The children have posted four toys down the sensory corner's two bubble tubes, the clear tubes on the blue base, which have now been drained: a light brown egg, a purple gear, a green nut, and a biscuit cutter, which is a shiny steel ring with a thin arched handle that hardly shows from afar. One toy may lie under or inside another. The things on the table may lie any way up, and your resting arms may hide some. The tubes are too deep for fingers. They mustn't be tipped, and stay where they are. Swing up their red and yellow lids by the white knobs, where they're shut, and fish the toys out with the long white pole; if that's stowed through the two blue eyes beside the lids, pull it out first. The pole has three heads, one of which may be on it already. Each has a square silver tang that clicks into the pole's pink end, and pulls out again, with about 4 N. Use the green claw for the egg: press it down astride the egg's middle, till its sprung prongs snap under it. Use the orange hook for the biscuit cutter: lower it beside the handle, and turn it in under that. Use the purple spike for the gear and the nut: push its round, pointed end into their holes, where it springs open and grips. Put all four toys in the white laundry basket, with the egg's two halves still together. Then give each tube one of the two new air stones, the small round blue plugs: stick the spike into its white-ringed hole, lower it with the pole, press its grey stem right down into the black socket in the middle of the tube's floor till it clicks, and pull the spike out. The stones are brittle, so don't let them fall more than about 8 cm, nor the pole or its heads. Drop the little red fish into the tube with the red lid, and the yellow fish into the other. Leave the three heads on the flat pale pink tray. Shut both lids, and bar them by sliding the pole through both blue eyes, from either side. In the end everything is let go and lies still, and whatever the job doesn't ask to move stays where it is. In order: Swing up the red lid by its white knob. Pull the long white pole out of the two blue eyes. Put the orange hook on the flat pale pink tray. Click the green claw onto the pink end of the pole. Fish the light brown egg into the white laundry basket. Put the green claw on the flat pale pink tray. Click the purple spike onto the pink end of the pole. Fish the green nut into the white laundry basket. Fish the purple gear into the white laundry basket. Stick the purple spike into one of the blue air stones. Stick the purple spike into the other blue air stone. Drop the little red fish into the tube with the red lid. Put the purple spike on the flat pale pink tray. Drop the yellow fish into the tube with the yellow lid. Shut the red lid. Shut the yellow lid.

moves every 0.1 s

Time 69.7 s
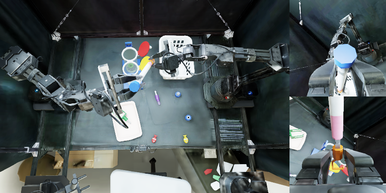C573 R501668341412547506526559424019 L497620300595503529521561424012

R507513508 L501502496
R506511506 L501502497
R506510505 L501502497
R506508506 L501503497
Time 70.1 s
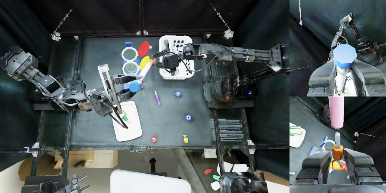C573 R502671344412547507526559423019 L497620300596503529521561424012

R505509505 L501502497
R505508504 L501503497
R505507504 L501502497
R505508504 L501503498
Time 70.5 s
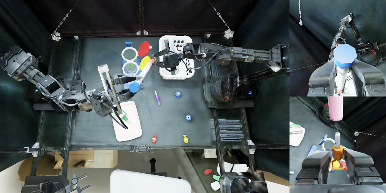C573 R502673346412547507526559423019 L497620300596503529521561424012

R505507504 L502503498
R504505502 L501503497
R504504499 L501502498
R504503499 L501501498
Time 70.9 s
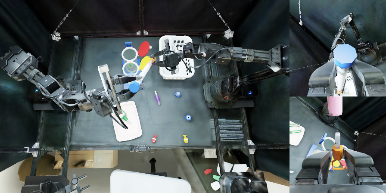C573 R503674347412547507526559423019 L497620300596503529521561424012

R504503499 L501501497
R503503499 L501503497
R503503499 L502502498
R503503499 L502503498
R503503499 L501502497
R503503499 L502502498
R503503499 L501502498
R503501500 L502502498
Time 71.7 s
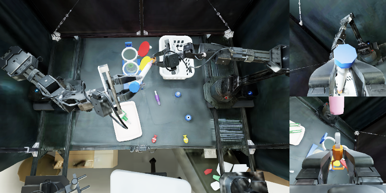C573 R503674347412547507526559423019 L497620300596503529521561424012

R502501499 L501503497
R502502499 L501502497
R501502500 L502503498
L501502497
L502502498
L501502497
L501501498
L501503497
L501502497
L501503497
L502502498
R501504487505493497490 L502502498
R502508475510487494490 L501502497
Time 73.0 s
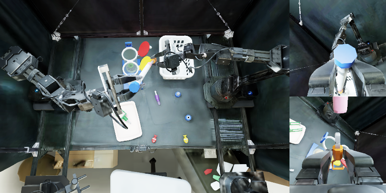C573 R503675346413548506527559424019 L497620300596503529521561424012

R502514468512483492490 L502503498
R502516467514482492490 L502503498
R501516468513482492490 L502502498
R501517468514482491490 L502502498
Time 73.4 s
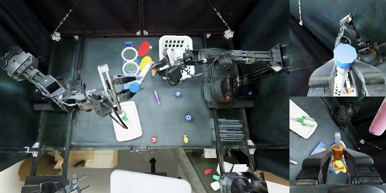C573 R505678336416554497546567442019 L497620300596503529521561424012

R498518469514482491490 L501502499
R496517469514482492490 L501503497
R495516470514482492490 L501503497
R495515471514482493490 L501502497
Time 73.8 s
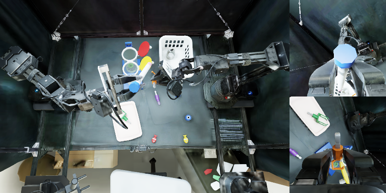C573 R505686324425565489564570468019 L497620300596503529521561424012

R492517472514482493490 L501503497
R490519472515482493490 L502503498
R490521472514482493490 L501503497
R489521473514481494490 L502503498
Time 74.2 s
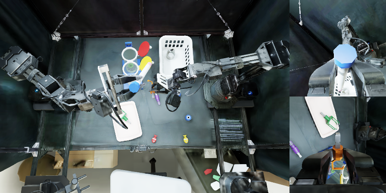C573 R503694315433573486574567495019 L497620300596503529521561424012

R486523475514481494490 L501503497
R482525476515482494490 L501502498
R480526476514482494490 L502503498
R480527477514481494490 L501502498
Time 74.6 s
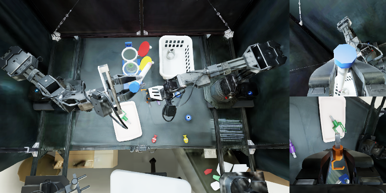C573 R499702307441579486577561519019 L497620300596503529521561424012

R478527478514481494490 L502503498
R478528478514481494490 L501503497
R485516484509487497490 L501503497
R485515485509487497490 L501503497
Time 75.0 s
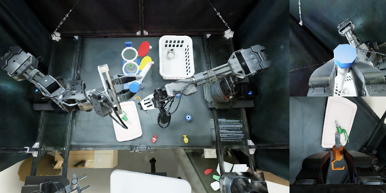C573 R493712301449585487575551542019 L497620300596503529521561424012

R483519483511484496490 L502503498
R482523480512481495490 L501503498
R483524478512480495490 L501502498
R483522478512480495490 L501501498
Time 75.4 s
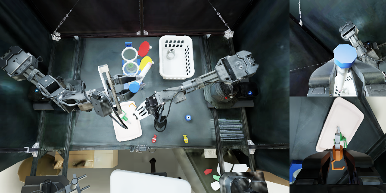C573 R486722294457590489565539565019 L497620300596503529521561424012

R483520478512479495490 L501503497
R484518480511479494490 L502503498
R485517480511479494490 L502502498
R487515479511480494490 L502502499
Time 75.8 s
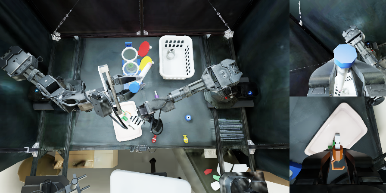C573 R482729288465593492552526582019 L497620300596503529521561424012

R487514480511479495490 L501502499
R488513479510479495490 L502503498
R487513480510479495490 L502503498
R488514480510479494490 L501501499
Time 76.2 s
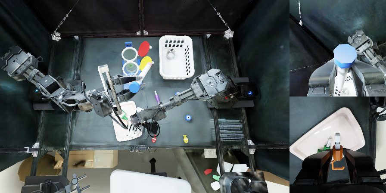C573 R478737282474596496532512594019 L497620300596503529521561424012

R488515481510479494490 L501502498
R492507486507486497490 L501502499
R496508492504492499490 L502503498
R497509496502495501490 L502503498
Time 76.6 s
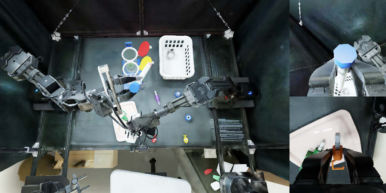C573 R475744277480598501516503599019 L497620300596503529521561424012

R498511498502496501490 L501501499
R500510498501497501490 L501502498
R502508498502497500490 L502502498
R502507498502497499490 L501501498
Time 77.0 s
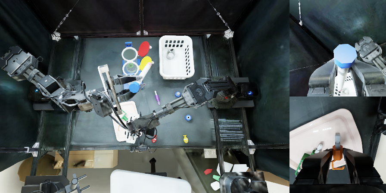C573 R474748277479598501515502599019 L497620300596503529521561424012

R502505499501497499490 L501501498
R502503499 L502503499
R501501499 L501502498
R503504500 L502503498
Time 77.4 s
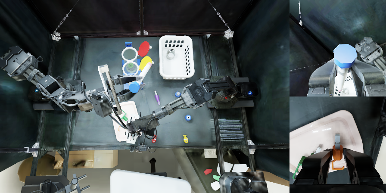C573 R474751277479598500514503599019 L497620300596503529521561424012

R502503500 L501502498
R502501500502498500514 L501502498
R502499501502498500513 L501502500
R503498499501498500511 L501502499
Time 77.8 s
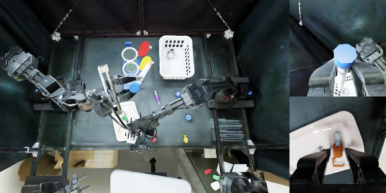C573 R474752277479598501514502599030 L497620300596503529521561424012

R503498500 L501502498
R502497499 L501502498
R502496500 L501502498
R502496500 L501502498
R501495500 L501502499
R502496500 L501502499
R502496499 L501502498
R502496500 L501502499
R501495500 L501502499
R502496500
R502496500
R502496499
R501495500 L501502499
R502496500
R502496500
R502496499
R501495499
R504481499
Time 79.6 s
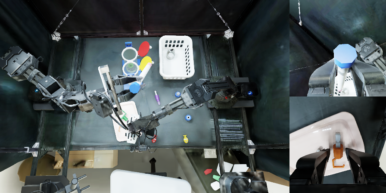C573 R475752277479598501514502599031 L497620300596503529521561424012

R507467500
R507458503502502502512
R503450505502506505512
R498464510503512508507
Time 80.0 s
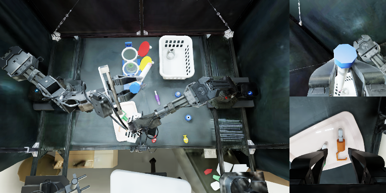C573 R476745278479598503519501598042 L497620300596503529521561424012

R496478514504516509500
R494488516504517510500
R493489517504517510500
R493489515504516510500
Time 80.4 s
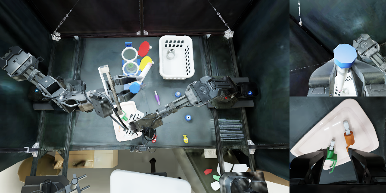C573 R474745285472595514545500589043 L497620300596503529521561424012

R493489514504513509500
R495490510504510507500
R497489506503505505500
R498491504502504503500
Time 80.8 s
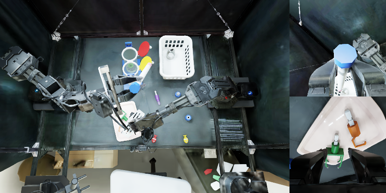C573 R472745289467592520557502582043 L497620300596503529521561424012

R499493504502504503500
R499495505503505503500
R498495505503505503500
R499497505503505502500
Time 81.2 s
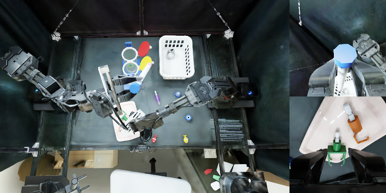C573 R471744291466591524563503577043 L497620299596503529521561424012

R498497505503505503500
R498496503502502502500
R498494500
R499494499
